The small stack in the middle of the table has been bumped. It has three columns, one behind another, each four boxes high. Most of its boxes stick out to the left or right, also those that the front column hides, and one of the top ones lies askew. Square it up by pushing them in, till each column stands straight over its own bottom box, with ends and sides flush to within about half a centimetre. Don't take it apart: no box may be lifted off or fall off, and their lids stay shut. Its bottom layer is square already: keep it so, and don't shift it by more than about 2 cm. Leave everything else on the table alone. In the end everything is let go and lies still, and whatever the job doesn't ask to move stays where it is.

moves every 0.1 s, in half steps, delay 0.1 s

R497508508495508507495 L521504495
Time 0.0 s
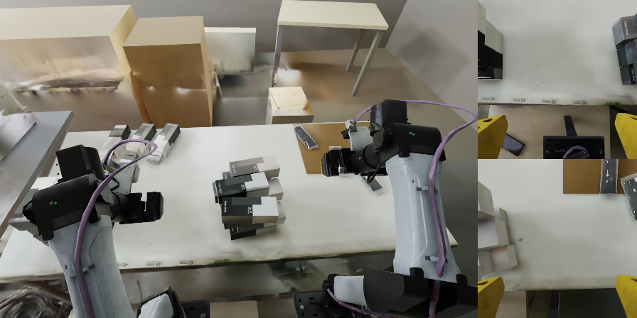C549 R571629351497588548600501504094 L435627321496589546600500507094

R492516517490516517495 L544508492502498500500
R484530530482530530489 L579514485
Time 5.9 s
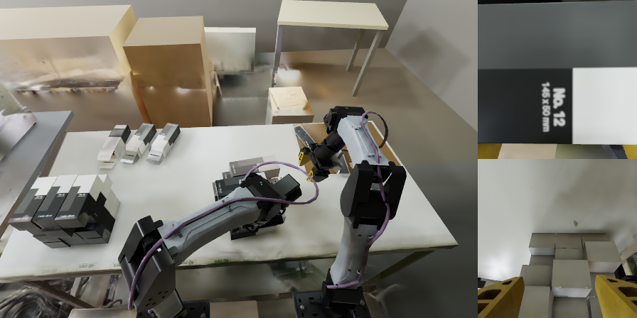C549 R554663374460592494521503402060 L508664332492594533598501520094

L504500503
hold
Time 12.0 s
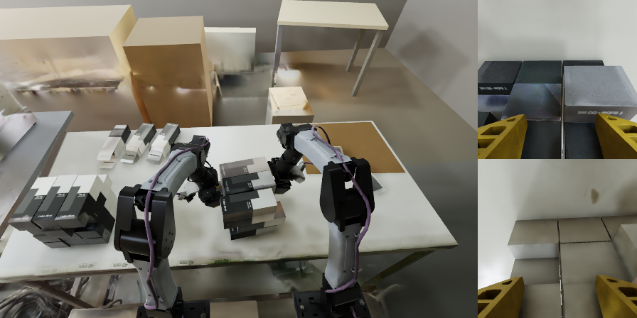C549 R528680373465593489521496402060 L478678359538593505479503598060

R507574507 L451574503507502505500
R490564503 L502556514509506505500
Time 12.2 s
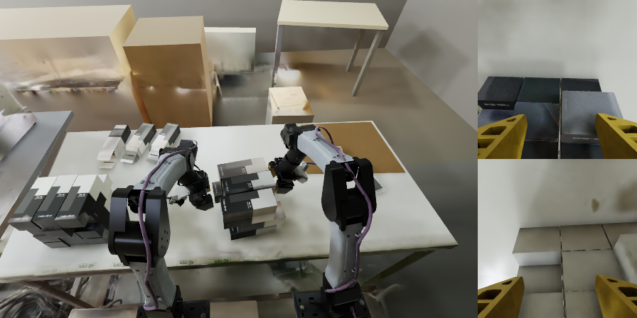C549 R530684372465593488520495402060 L471684356536593504476505597060

R479536509506496503500 L536526529514506504500
R472508514510498503500 L554502536514504504500
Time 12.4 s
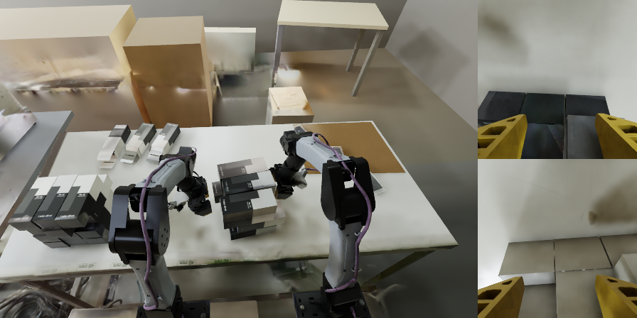C549 R529689372465593487521495402060 L473688356536593504479504598060

R467498507508498503500 L558494530512500504500
R469498502503498507500 L556494530510498499500
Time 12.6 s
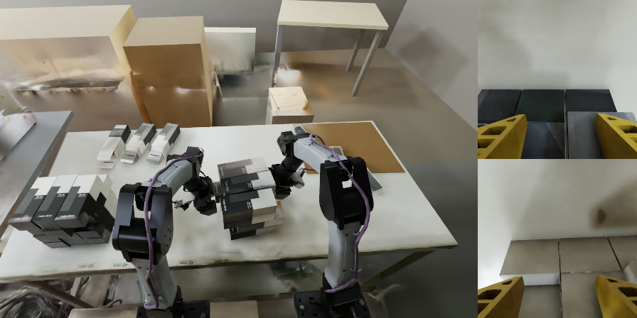C549 R526689372465593489523497403060 L477688357535594504481503598060

R472496498501500508500 L562492533511498493500
R468494496500498512500 L570488532514504484500
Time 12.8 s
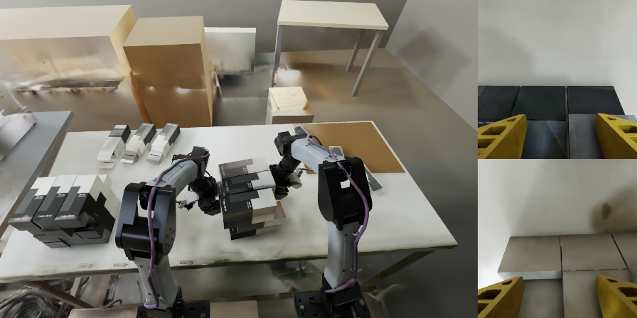C549 R526689372465593489522497403060 L480689357534594504480503598060

R463494493500498516500 L578486533517506478500
R465492493500496516500 L565484529517506478500
